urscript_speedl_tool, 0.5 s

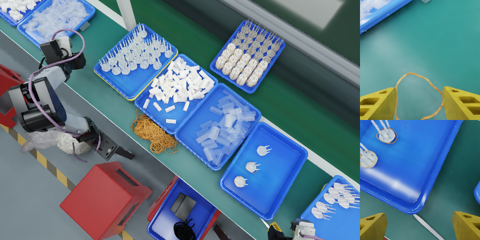R 347 788 -151, 10 77 63, 99 0 -15, 62. L -470 870 528, -11 71 70, 98 -2 18, 45. Camera 947, 0 96 26, 100 0 0

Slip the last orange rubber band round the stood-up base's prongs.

speedl(in_tool([0.000, 0.000, 0.000, 0.00, 0.00, 0.00]), a=5) # right
rq_move(86) # right
speedl(in_tool([-0.048, 0.069, -0.109, -0.27, 0.04, 0.20]), a=5) # left
rq_move(145) # left
